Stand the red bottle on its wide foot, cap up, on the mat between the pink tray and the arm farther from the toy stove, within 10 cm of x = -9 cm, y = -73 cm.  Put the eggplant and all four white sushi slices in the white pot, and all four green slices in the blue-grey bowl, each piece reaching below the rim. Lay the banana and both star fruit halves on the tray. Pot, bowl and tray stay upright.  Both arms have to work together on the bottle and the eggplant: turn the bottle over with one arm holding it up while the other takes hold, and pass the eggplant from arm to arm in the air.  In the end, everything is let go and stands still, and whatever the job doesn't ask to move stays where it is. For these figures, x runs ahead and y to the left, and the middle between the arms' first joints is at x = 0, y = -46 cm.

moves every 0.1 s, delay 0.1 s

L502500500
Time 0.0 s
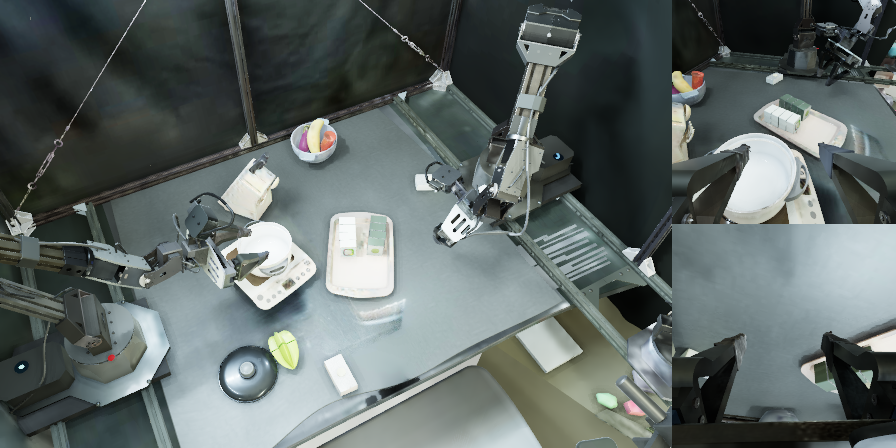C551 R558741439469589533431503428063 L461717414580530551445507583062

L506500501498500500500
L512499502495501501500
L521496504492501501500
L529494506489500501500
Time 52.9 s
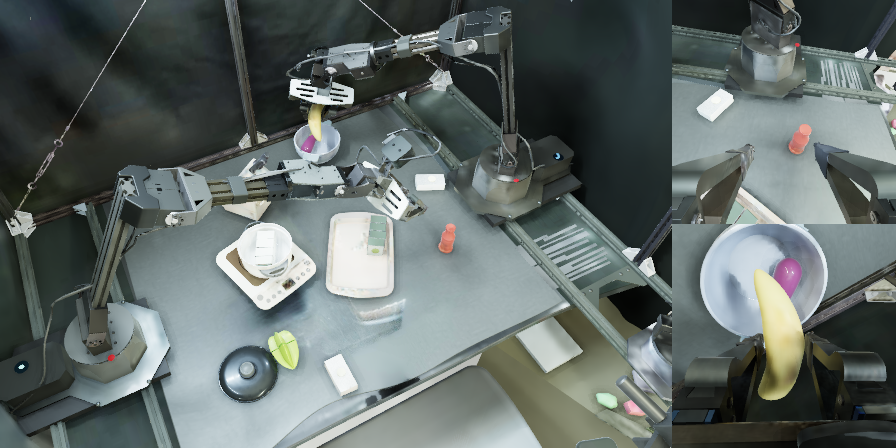C551 R484731521481593531402479501033 L537712441573559533448517584054

L411444503479477501500
L405451496479476500500
L403460488479475500500
L404469483480475501500
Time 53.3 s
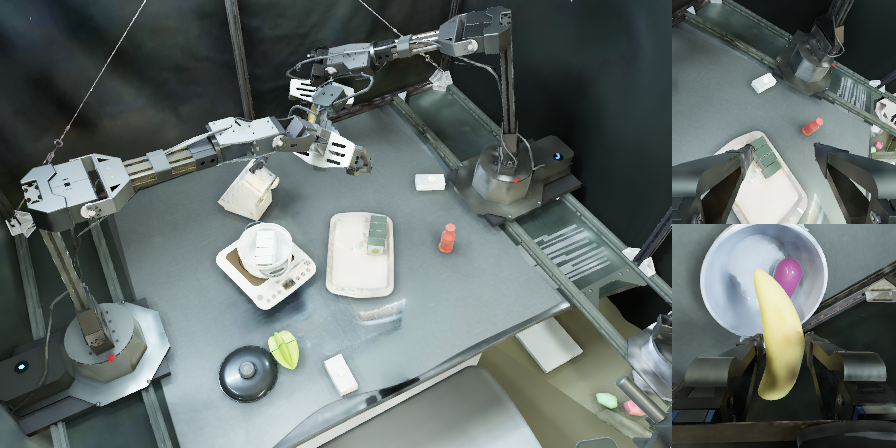C551 R484731521481593531402479501033 L505689442564567538428537559054

L410479477481477501500
L418490475482479502500
L429497476484481502500
L442504479486484502500
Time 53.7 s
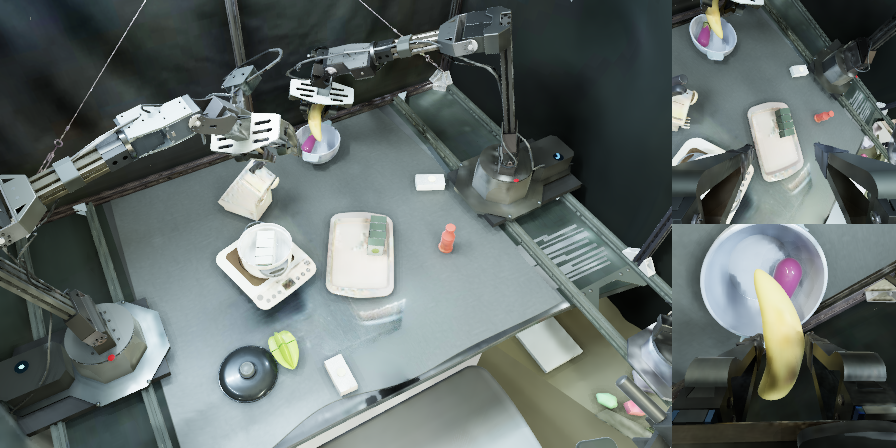C551 R484731521481593531402479501033 L473677433556573540417548528054

L457508483489488503500
L474512491491492503500
L490514498494496504500
L499515503495498504500
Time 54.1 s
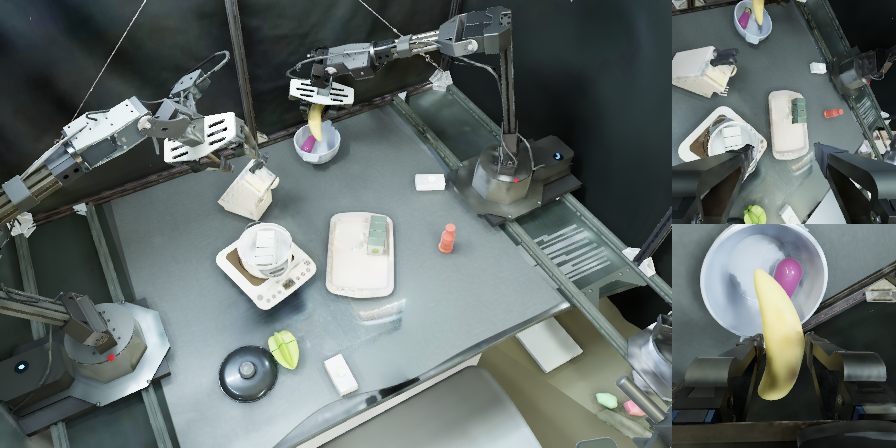C551 R484731521481593531402479501033 L458674426552576540415552513054

L503515504496498504500
L503514505497498503500
L503514505497499504500
L504514505497500504500
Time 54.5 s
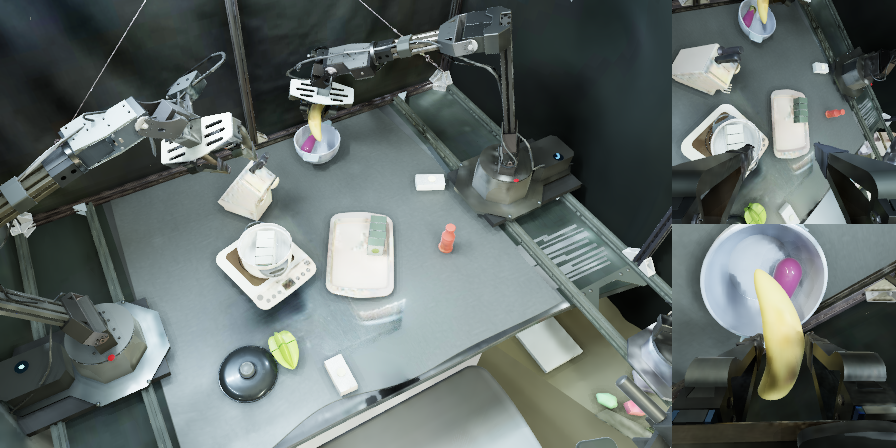C551 R484731521481593531402479501033 L457675426551576540415552511054

L503512504497499503500
L502507503
L501504502
L501502501
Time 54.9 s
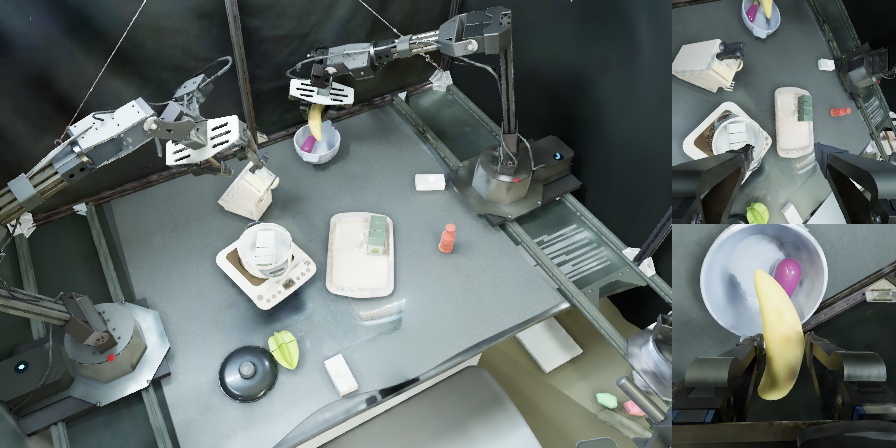C551 R484731521481593531402479501033 L458677427549578538414550510054

hold
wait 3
R498501493500498500490
R494504473498493498490
R491509443495485495490
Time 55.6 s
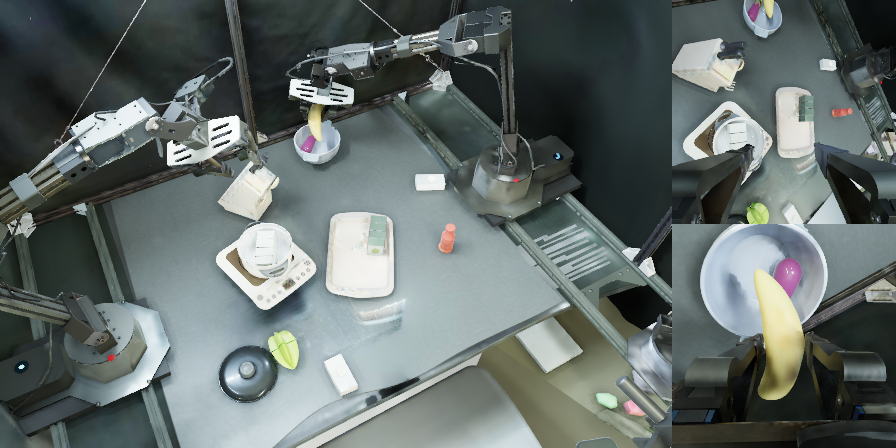C551 R484731520480593531402479500033 L458678427549579538413549509054

R490512411493477492490
R495517387492470490490
R507520372491466487490
R521521365491463486490
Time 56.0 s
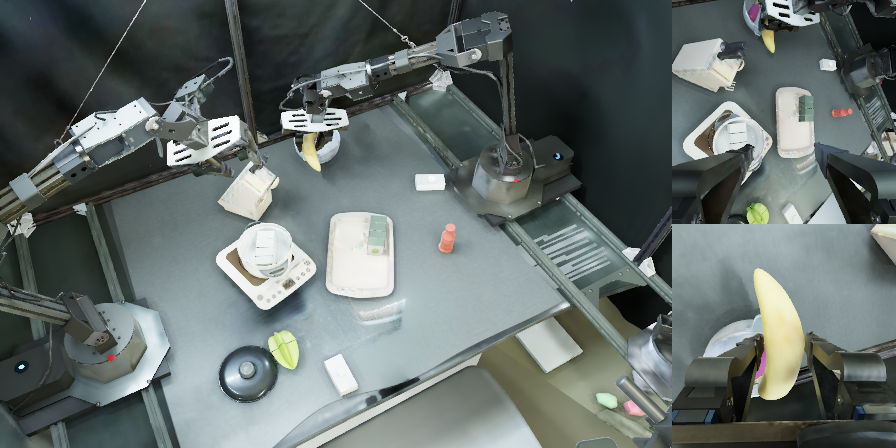C551 R481734489481597518405486473033 L458678427549579538413549509054

R535520365491462485490
R546517373492463485490
R554515388493466485490
R555512408494471487490
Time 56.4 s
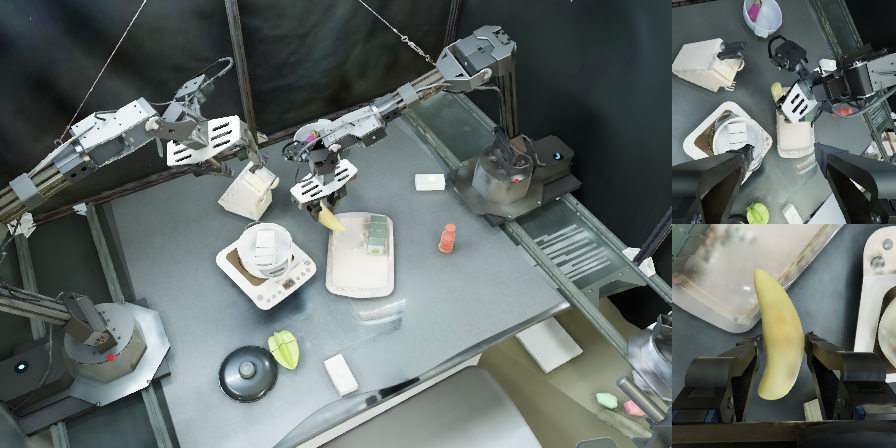C551 R493738442493600502426496433033 L458678427549579538413549509054

R548510432496477489490
R533508458498486493490
R517507481499494496490
R506506495500498498490
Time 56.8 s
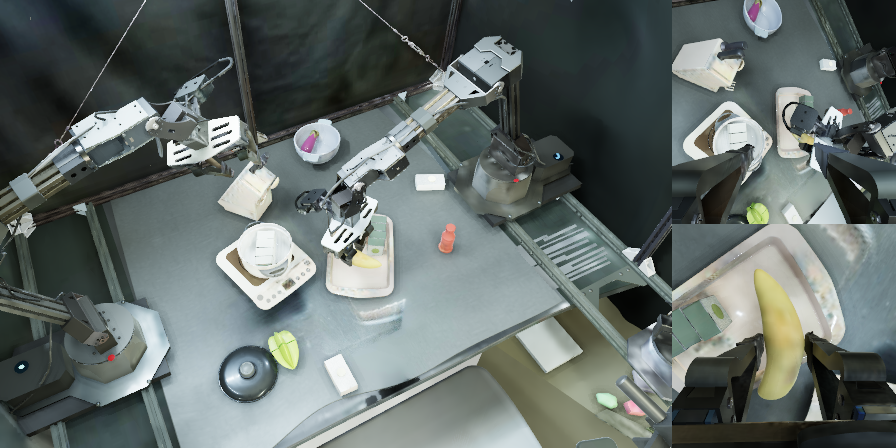C551 R508740419503600497445499417033 L458678427549579538413549509054

R503506500
R502506500
R502506500
R502506501
R502504500
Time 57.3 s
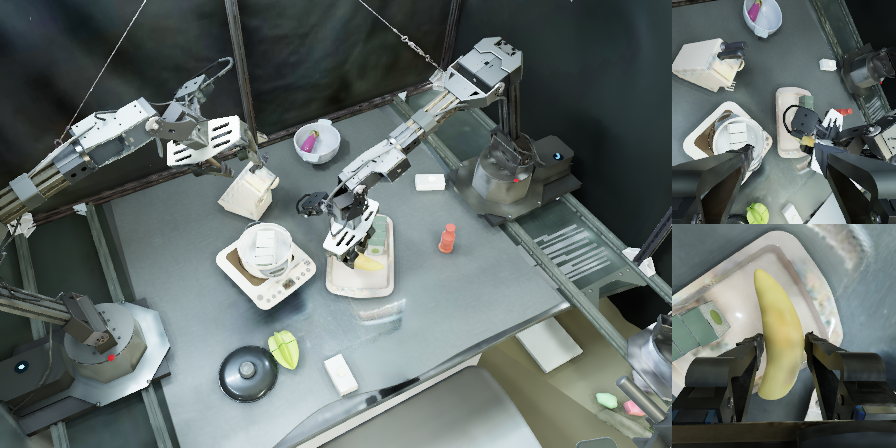C551 R509740418504600497445499416033 L458678427549579538413549509054

R502502500
R501502500
R501502501
hold
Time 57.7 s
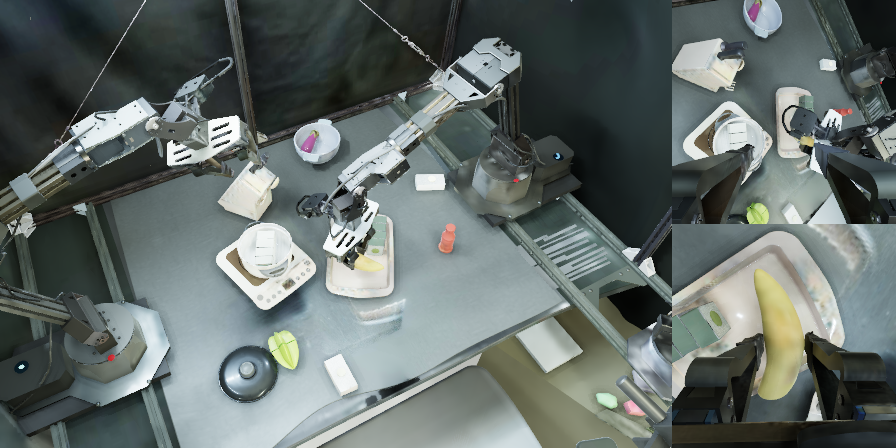C551 R509741418505600497446500416033 L458678427549579538413549509054

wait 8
R501504500
R501508500
R499510500
R500511500
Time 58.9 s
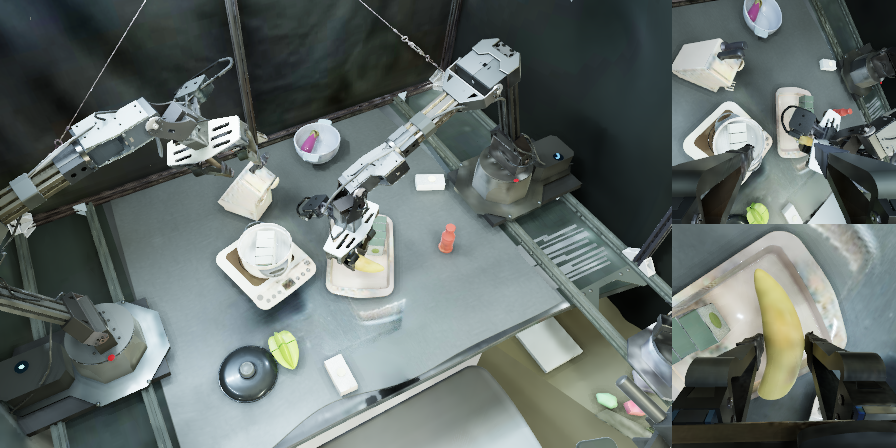C551 R509743419505600497446500416033 L458678427549579538413549509054

R500509500
R500508500
R500507500
R500507500
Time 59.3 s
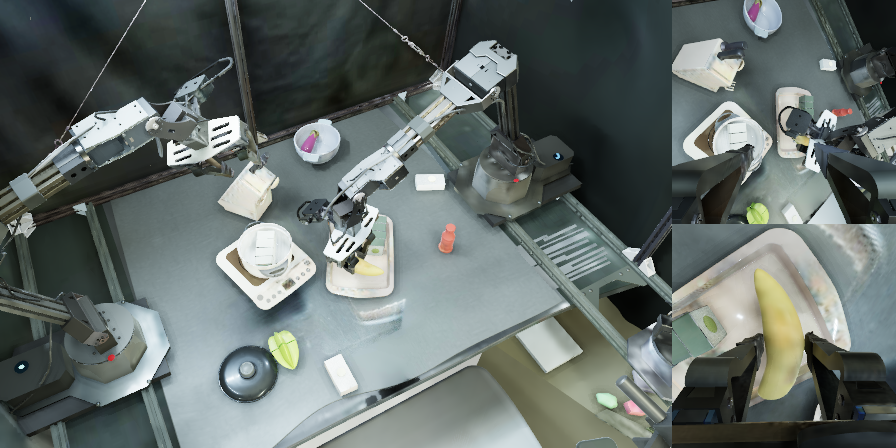C551 R509746419505600497446500416033 L458678427549579538413549509054

R500506500
R500506500
R500506500
R499505500
